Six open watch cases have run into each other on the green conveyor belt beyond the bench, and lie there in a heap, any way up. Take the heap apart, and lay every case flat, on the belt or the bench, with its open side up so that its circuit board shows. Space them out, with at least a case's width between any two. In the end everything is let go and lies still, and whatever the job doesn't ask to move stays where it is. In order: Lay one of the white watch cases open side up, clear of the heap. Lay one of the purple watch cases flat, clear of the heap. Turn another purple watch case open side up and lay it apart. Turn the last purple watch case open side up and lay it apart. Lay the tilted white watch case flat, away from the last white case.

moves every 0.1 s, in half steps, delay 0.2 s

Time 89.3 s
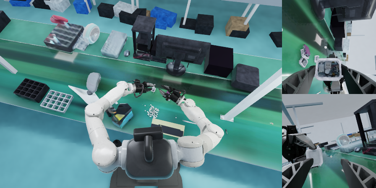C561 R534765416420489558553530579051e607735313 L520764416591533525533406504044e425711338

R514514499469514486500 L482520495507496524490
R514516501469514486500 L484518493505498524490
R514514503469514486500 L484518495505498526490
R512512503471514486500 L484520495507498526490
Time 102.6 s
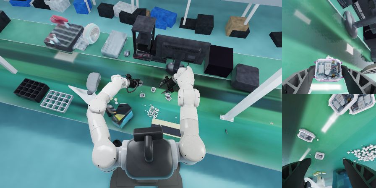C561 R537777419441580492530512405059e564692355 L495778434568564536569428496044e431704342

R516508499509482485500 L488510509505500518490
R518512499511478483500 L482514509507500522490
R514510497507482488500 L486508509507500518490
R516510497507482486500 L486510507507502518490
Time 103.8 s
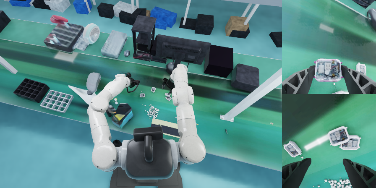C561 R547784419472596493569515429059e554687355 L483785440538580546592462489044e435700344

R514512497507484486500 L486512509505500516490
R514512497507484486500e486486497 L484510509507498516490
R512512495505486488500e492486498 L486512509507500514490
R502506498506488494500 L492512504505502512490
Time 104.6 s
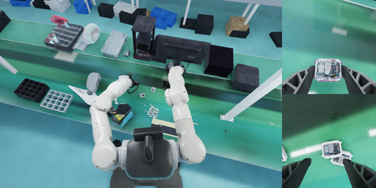C561 R551788419489599500584509446059e546684354 L478789444522582552598482487044e438700345

R496506496504494498500 L496510502502500508490
R500504498504492496500 L494508502502500508490
R502504498502494496500 L494508502502500506490
R502504500502494496500e510492499 L496508502502500506490
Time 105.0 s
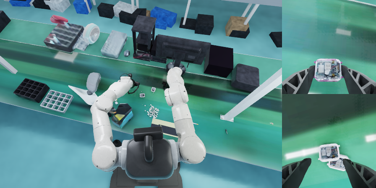C561 R552790418494600502587506451059e545683354 L477791444518583554598488486044e440700345

R504506498502494494500e512490501 L496508502502500506490
R496506498502494498500 L498508502502500508490
R496506498504494498500 L496508502502500508490
R498506498504494496500 L498508500502500506490
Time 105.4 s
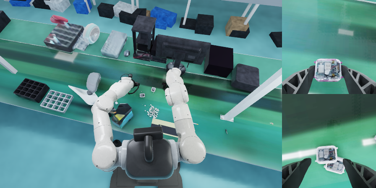C561 R553791419497600504589504455059e545682353 L476792444514582555599492486044e441701346

R502506498502494494500 L494510500502500506490
R502506500502492494500e508496500 L498510500502500506490
R502508498502492496500e510494501 L498510500502500508490
R496506498502494498500 L496508502502500508490
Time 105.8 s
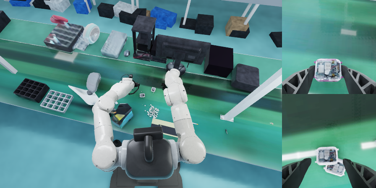C561 R554792419502600506591501460059e544681353 L476793444511582556599496486044e442702346

R498504498 L498506502
hold
hold
hold
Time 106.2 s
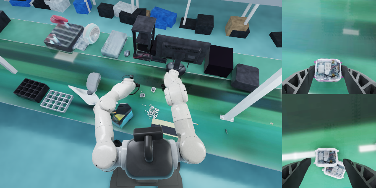C561 R553793419502600507592501462059e545682353 L476794445509582557599499486044e443703346

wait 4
R500508502498500500500 L500510500
R502518502496498500500 L500518500
R502520502494498500500 L500518498
R502518500 L500514500
R498516504 L500512500
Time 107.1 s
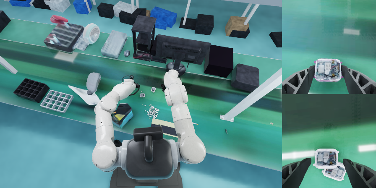C561 R554795419503600504593499463059e545684354 L475797445508582557599500486044e444704346

R500516500e520510503 L502514500
R502514500e522506503 L500510502
R498508500500502502475 L500506500500500500516
R498504500500502502475 L500502500500500500516
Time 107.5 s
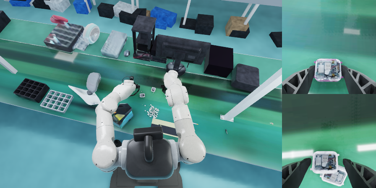C561 R554798419503600504593499463059e547687354 L475800445508582557599500486044e445706346

R502502500500502500485 L500500500500500500512
R502502500500500500491
R502490502500500500491 L500488498
R502478504500500500491 L500478496
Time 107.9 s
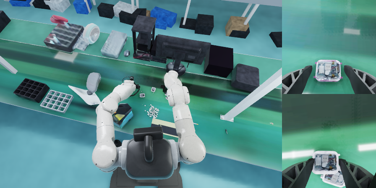C561 R554798419503600504593499463044e549687354 L475800445508582557599500486058e445706346

R502470506e516476499 L500470496
R502470506e520476499 L504470494
R498482504 L504482496
R498494500 L504494498
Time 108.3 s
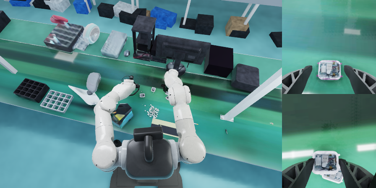C561 R554794420503600504593499463044e550684354 L475795444508582557599501486058e443703346

hold
hold
hold
hold
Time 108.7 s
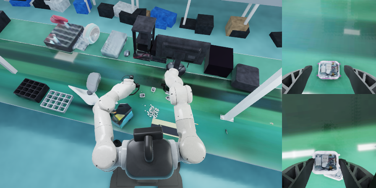C561 R554793420502600504593499463044e550683354 L475794444508582557599500486058e442701346

hold
R505498514510500497490 L500492498
R507498526520500493490 L500484496
R507498526520500491490 L500480498
R505500524520500491490 L502482498
R507500526522500491490 L500482496
R505502524520500491490 L500482496
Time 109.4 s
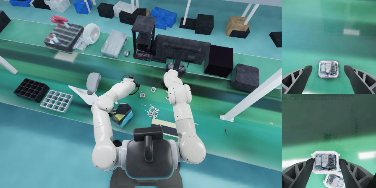C561 R555792426508598519593500462044e548680354 L475791443508582557599500486058e440699346

R505504524520500491490 L500482498
R503506526522498491490 L500482498
R505506522520498493490 L498482498
R505508522520500493490 L500482496
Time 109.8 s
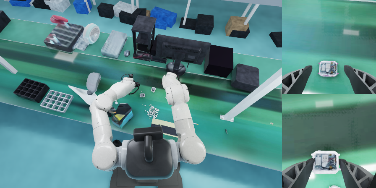C561 R556793432514593535593500462044e545680353 L475787443508582557599500486058e439696345

R505512524522500491490 L502482496
R501514522520500491490 L500482496
R503520516510500493490 L500482496
R501524516 L500480496
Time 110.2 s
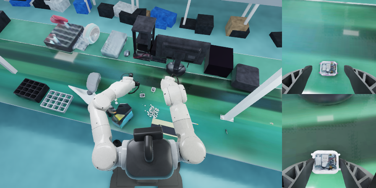C561 R557794437519585548593501462043e542682353 L475784442508582557599500486058e437694345

R503522516 L500482498
R504520508 L500490500
R504522502
R502514500500500500516
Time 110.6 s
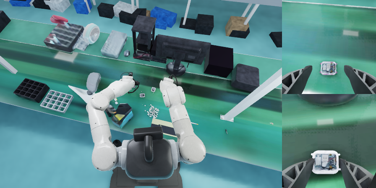C561 R557798440520585549593500462043e542687354 L475781442508582557599500486058e436692345

R502506500500500500516
R502500502500500500512
hold
R502488500
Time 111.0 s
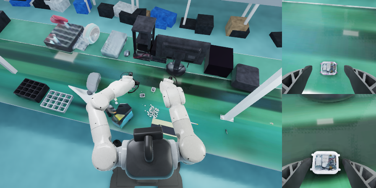C561 R557800440520585549593500462058e542688354 L475781441508582557599500486058e436692345

R502478498
R500472500
R498476500
R498480498
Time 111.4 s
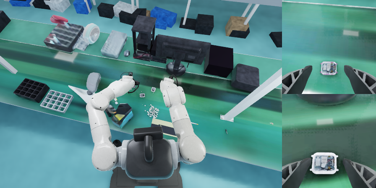C561 R558797440520585549593500462058e542686353 L475781442508582557599500486058e436692345

R498482498
R496486500
R496486500
R498486498
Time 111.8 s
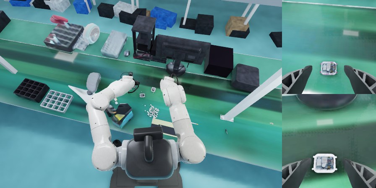C561 R558793439520585549593500462058e542683353 L475781441508582557599500486058e436692345

R498488498
R498490500
R498490500
R498490498
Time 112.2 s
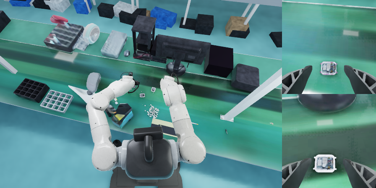C561 R558791439520585549593500462058e542680352 L475781441508582557599500486058e436692345

R496490498
R496492500
R498492500
R498492498
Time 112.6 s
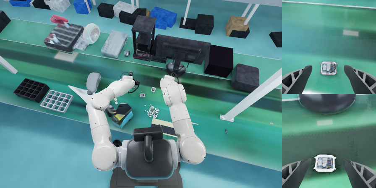C561 R558789439520585549593500462058e541679352 L475781441508582557599500486058e436692345

R498492498
R496492498
R496492498
R496492500
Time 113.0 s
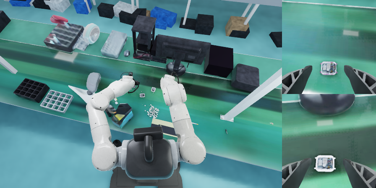C561 R558787439520585549593500462058e541678352 L475781441508582557599500486058e436692345

R498492500
R498494498
R498496498
R496498500
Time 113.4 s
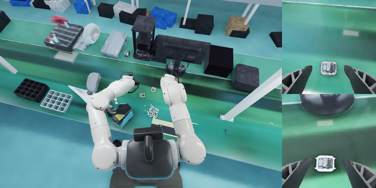C561 R558786439520585549593500462058e541677352 L475781441508582557599500486058e436692345

R496500500
hold
hold
hold
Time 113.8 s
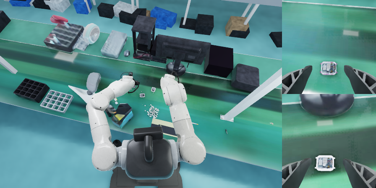C561 R558786439520585549593500462058e541676351 L475781441508582557599500486058e436692345

hold
hold
hold
hold
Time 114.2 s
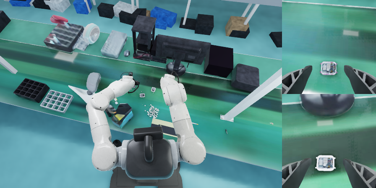C561 R557786439520585549593500462058e541676351 L475781441508582557599500486058e436692345

hold
hold
hold
hold
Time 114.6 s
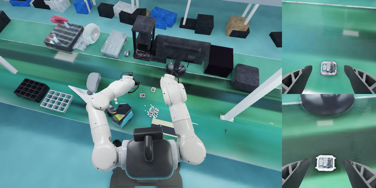C561 R557786439520585549593500462058e541676351 L475781441508582557599500486058e436692345

done
